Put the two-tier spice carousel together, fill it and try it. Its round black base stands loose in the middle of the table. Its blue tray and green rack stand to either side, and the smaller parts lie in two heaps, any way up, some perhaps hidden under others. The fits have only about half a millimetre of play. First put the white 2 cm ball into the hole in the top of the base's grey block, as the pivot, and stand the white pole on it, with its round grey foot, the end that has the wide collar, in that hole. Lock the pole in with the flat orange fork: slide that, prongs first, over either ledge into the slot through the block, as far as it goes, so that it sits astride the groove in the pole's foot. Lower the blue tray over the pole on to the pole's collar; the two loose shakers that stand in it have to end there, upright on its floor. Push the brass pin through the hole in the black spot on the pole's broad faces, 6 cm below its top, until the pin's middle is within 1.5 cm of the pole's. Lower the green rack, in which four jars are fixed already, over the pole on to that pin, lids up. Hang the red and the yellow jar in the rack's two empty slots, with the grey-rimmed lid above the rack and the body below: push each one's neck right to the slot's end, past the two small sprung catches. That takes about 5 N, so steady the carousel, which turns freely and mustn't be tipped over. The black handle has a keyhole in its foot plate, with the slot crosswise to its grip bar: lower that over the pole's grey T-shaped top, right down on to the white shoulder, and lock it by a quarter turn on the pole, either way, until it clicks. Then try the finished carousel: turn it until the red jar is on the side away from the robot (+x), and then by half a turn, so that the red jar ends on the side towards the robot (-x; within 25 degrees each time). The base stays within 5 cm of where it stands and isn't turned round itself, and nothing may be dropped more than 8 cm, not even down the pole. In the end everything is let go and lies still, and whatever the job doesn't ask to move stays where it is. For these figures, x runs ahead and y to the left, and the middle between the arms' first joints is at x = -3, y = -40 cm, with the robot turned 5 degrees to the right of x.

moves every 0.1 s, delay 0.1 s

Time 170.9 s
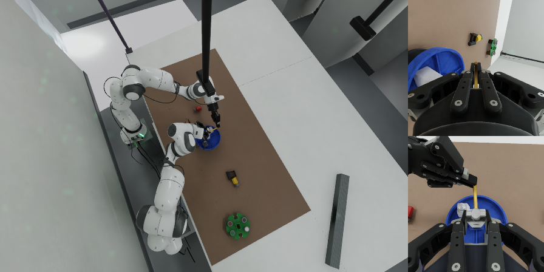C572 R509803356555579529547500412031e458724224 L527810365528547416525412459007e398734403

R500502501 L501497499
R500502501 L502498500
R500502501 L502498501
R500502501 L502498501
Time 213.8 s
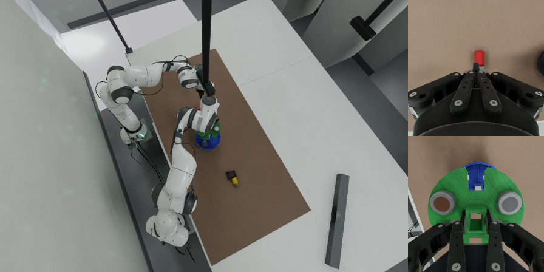C572 R507786357499600496594503535033e468737247 L495822430499600499532500405000e384726394

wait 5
R501503502
R502506501501499499490
R502507501
R503508500
R503508498
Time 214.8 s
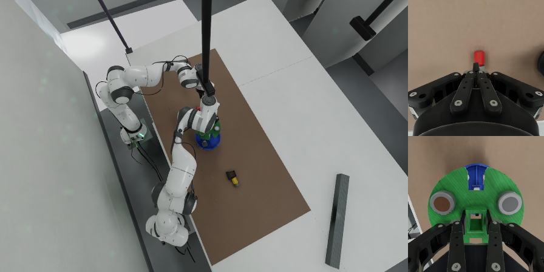C572 R508788358499600497594502535033e468737247 L495822430499600499532500405000e384726394

R502506497
R502504497
R502502497
R502500496
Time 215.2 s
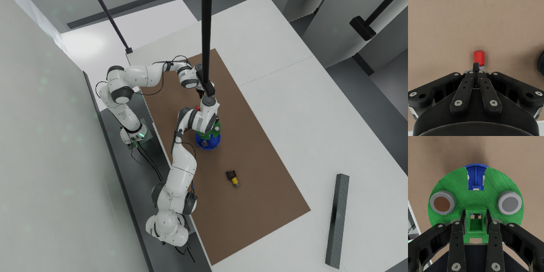C572 R508789359499600497593502535033e468737247 L495822430499600499532500405000e384726394

R502499496
R502499496
R501499496
R501499497
R500499497
R500498498
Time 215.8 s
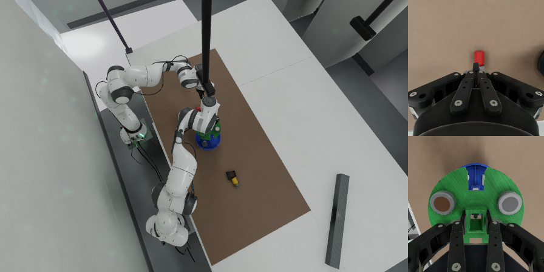C572 R509790358499600497594502535033e468737247 L495822430499600499532500405000e384726394

hold
hold
hold
hold
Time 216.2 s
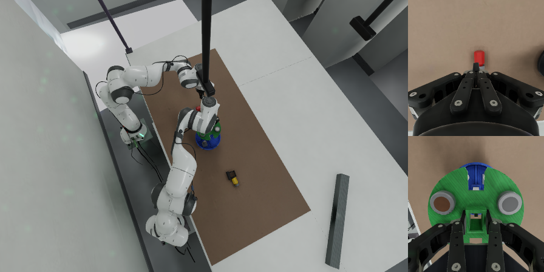C572 R509789358499600497593501536033e467736246 L495822430499600499532500405000e384726394

hold
R500502500
R501502500
R501503500
R500503500
R500503500
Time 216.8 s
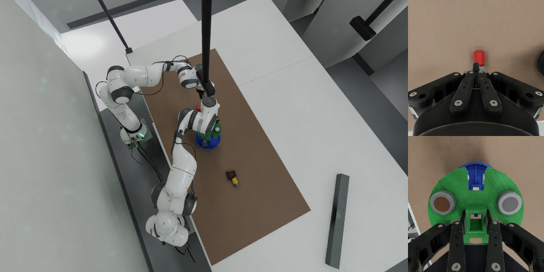C572 R509790358499600497593502536033e467736246 L495822430499600499532500405000e384726394

R500502500
R500502500
R500502500
R500503500
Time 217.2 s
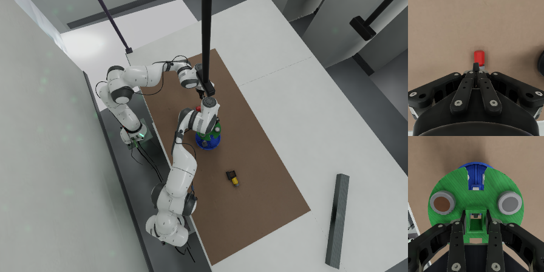C572 R509791358499600497593502536033e467736246 L495822430499600499532500405000e384726394

R499504500
R499504500
R499504499
R499503499
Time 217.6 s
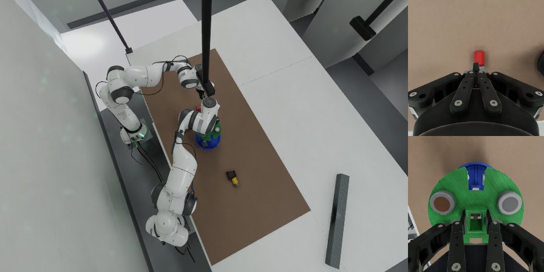C572 R509792358499600497593502536033e467736246 L495822430499600499532500405000e384726394

R499502499
hold
hold
hold
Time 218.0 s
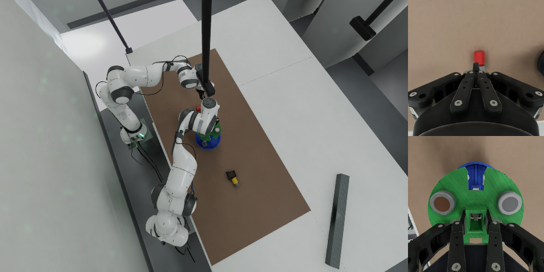C572 R509793358499600497593502536033e467736246 L495822430499600499532500405000e384726394

hold
R500499500500499500490
R500500501
hold
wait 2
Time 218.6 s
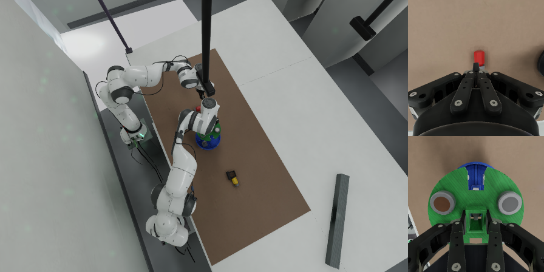C572 R509793358499600497593502537033e467736246 L495822430499600499532500405000e384726394

hold
R500501501
R500502501
R500503501
R500503501
R500503501
R500503501
R500503501
R500504501
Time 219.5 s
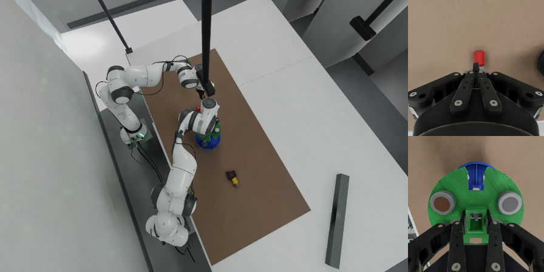C572 R509794358499600497593502537033e467736246 L495822430499600499532500405000e384726394

R501504501
R501504500
R500505500
R500508500
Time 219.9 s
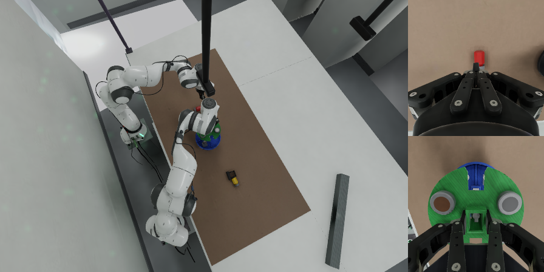C572 R509794358500600497593502537033e467736246 L495822430499600499532500405000e384726394

R500510500
R499513500
R499511500
R499509500
R499508500
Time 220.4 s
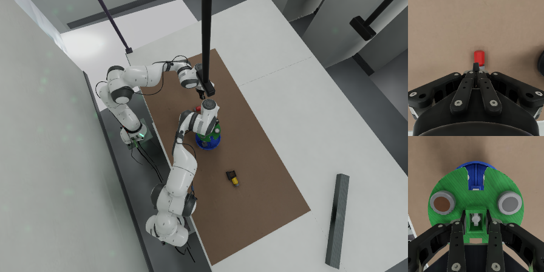C572 R509798358500600496593502537033e467736246 L495822430499600499532500405000e384726394

R499508500
R499509500
R499509500
R499506500
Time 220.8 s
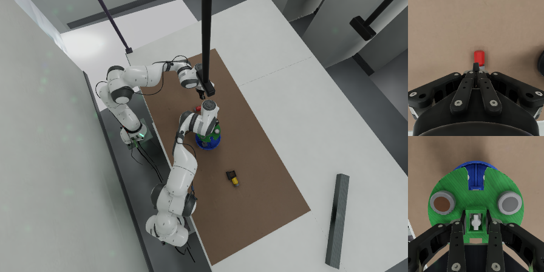C572 R509801358499600496593502537033e467736246 L495822430499600499532500405000e384726394

R499506500
R499506500
R499506500
R499505500
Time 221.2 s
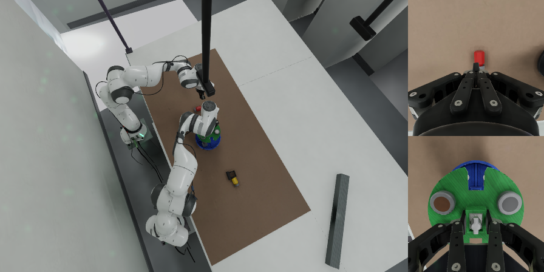C572 R509803358499600496593502537033e467736246 L495822430499600499532500405000e384726394

R499504500
R499503500
R499502501
R499502500
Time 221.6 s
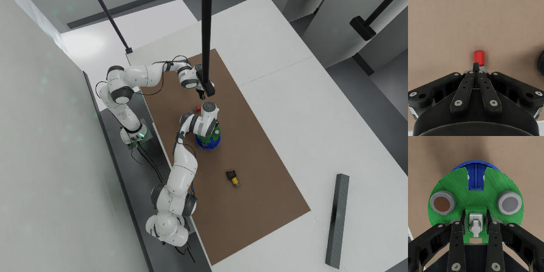C572 R509804358500600496593502537033e467736245 L495822430499600499532500405000e384726394

R499502500
R499502500
R499502500
R499502500
R499502500
R499502500
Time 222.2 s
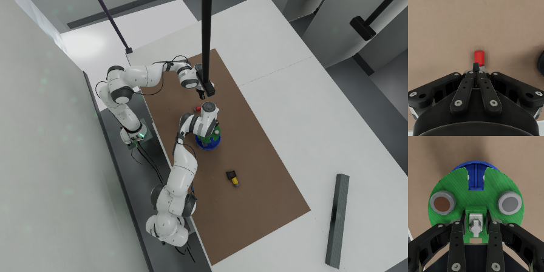C572 R509804358500600497593501537033e467735245 L495822430499600499532500405000e384726394

R499502500
R499502500
R499502500
R499502501
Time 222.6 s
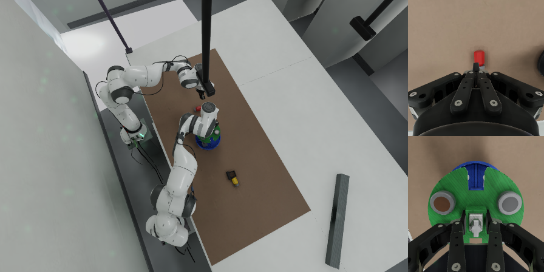C572 R509804358500600497593501538033e467735245 L495822430499600499532500405000e384726394

R499502501
R499502500
R499502500
R499502500
R499502500
R499502500
R499502500 L499504499500500500540
L498508498500499500540
L496520496500497500540
L494530494500495499540
